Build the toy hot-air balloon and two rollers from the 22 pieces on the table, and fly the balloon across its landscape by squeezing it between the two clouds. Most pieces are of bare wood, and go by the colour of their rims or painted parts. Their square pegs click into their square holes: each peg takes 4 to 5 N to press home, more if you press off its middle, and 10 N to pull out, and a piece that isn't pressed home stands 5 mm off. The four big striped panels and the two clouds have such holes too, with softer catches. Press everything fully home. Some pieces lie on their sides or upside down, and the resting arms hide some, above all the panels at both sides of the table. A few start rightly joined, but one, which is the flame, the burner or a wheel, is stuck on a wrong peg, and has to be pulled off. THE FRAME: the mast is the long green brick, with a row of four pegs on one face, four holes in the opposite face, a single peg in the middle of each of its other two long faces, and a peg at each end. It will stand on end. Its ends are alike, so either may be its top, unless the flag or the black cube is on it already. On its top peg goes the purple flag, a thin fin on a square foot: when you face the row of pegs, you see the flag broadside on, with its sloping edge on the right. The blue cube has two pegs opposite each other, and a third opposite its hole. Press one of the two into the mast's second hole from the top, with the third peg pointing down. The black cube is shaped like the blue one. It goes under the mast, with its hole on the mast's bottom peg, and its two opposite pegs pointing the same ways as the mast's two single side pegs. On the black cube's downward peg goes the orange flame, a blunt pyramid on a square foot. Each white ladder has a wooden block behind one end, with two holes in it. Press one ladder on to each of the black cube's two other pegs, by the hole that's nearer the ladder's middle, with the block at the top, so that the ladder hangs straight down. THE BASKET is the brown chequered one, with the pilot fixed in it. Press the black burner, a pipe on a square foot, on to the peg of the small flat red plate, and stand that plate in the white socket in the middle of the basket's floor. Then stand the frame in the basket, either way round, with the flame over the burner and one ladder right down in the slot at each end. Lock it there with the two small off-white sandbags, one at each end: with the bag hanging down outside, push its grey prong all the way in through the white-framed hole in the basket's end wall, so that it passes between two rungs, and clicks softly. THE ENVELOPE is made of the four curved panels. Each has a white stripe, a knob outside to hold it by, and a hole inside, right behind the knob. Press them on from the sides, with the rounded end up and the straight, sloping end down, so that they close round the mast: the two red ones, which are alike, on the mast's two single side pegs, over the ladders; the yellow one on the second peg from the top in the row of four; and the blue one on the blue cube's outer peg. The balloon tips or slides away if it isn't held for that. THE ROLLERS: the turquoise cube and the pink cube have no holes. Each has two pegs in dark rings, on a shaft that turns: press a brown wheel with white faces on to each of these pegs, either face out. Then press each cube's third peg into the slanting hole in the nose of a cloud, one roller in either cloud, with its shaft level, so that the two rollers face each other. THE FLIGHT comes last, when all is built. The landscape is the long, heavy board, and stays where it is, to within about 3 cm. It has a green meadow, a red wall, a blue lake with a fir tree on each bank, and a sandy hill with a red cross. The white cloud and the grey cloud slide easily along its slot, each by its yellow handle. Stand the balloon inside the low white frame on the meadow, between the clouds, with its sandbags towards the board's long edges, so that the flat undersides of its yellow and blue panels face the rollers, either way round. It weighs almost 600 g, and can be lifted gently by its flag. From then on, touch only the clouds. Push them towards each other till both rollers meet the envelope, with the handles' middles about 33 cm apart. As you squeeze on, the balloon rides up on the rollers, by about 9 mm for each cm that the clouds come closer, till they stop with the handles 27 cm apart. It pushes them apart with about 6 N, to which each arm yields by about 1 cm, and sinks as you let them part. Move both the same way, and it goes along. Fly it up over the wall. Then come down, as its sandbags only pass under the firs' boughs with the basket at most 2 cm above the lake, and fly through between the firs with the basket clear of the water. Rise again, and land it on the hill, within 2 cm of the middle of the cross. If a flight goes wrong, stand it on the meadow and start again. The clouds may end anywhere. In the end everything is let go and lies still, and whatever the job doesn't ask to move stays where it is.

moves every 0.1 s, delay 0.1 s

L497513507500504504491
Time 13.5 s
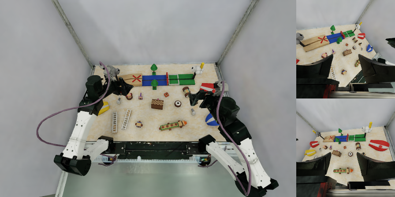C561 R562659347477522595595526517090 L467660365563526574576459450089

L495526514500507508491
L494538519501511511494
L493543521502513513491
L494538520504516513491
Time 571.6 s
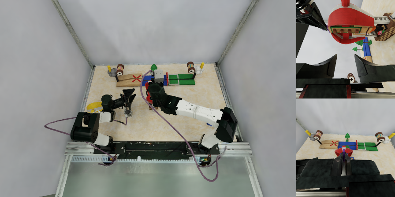C561 R506668376493520598600500507005 L475694371595499532502600497062

R508500506501508496496
R508500506501508495496
R508501506501508495496
R509500506501508495496
R508500506501508496496
R508501506501508495496
R508501506501508495496
R508500506501508496496
R509500507501508495496
R509500506501508495496
R508501506501508495496
R508501506501508495496
R508500506501508495496
R508500506501508495496
R508500506501508496496
R509500506501508495496
R508500507501508496496
R508500507501508496496
R508501506501508495496
R509500506501508495496
R509500506501508496496
R508500507501508496496
R508500506501508496496
R508501506501508495496
R508500506501508495496
R509500507501508496496
R509500506501508496540
R508501506501508495540
R508500506501508496540
R507501506501507496540
R506501506500507496540
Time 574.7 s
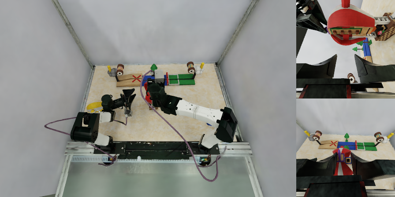C561 R506668376495520598600500505060 L475694371595499532502600497062

R506501506500507496529
R506501506500507496508
R505500506501506496500
R504500506501506497500
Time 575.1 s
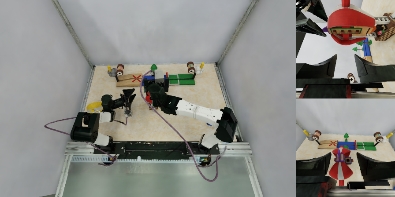C561 R507668376495520598600499505089 L475694371595499532502600497062

R504500506501506497500
R504500506501506497500
R504500506501506497500
R504499506501506497500
R504499506501505497500
R503499504500504498500
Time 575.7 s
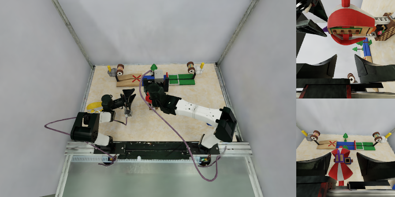C561 R507669377498520598600497503089 L475694371595499532502600497062

R503499503500503499500
R503499503500503499500
R503500503
R502501503
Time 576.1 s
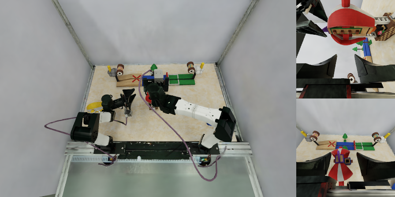C561 R507668377499520598600497502089 L475694371595499532502600497062

R502501503
R502501503
R502501503
R502501503
R502501502
R502501501
hold
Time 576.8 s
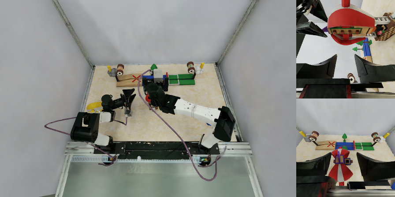C561 R507668377500520598600496500089 L475694371595499532502600497062

hold
hold
hold
R497491497
R493483493
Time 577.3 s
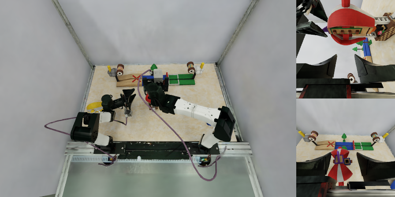C561 R507668377501520598600496500089 L475694371595499532502600497062

R491476490
R490475487
R490479486
R492482486
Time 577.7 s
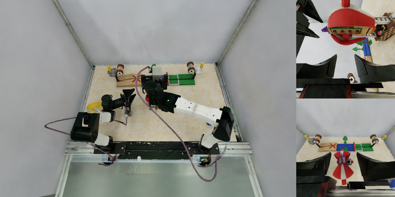C561 R504658375501518598600498500089 L475694371595499532502600497062

R495492490
R498500493
R500506496
R500506497
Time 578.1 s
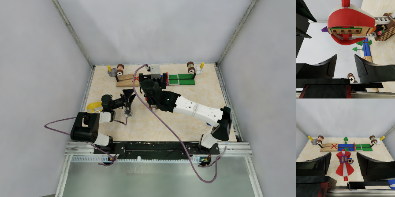C561 R503655373501519598600497499089 L475694371595499532502600497062

R499504498
R498503498
R498502498
R498502498
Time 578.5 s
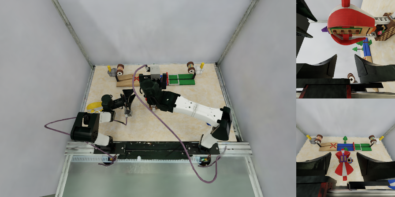C561 R503655373502519598600496499089 L475694371595499532502600497062

R498502498
R498502498
R498501498
R498502498
R498502498
R498502498
R498502498
R498496487 L491497499496494497500
R498491477 L482494497491489494500
R499485467499498498500 L475491496487484491500
R503481463497498497500 L472488496485482489500
R519488469494496491496 L471491497483481488500
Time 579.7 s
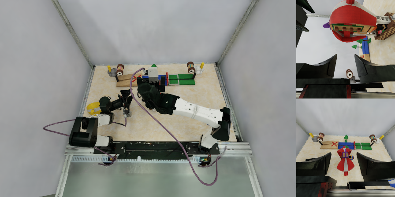C561 R500653365498521598600494503089 L469691370591496542508599492062

R534497475490494486500 L469498499480481487500
R546511482488493481493 L468504499478481486495
R549516484486490480500 L468507499478481486495
R548520487485488480494 L468511498477481486495
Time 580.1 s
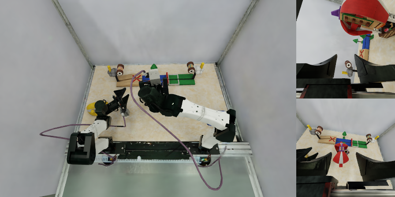C561 R508651359496529596598483509082 L461687369581493558522596481057

R547528489483487477500 L468512498477480486500
R544533489483486475494 L467514498477480486500
R541535488482485475500 L467517498476480486500
R541535487482484475493 L467520498476480486500
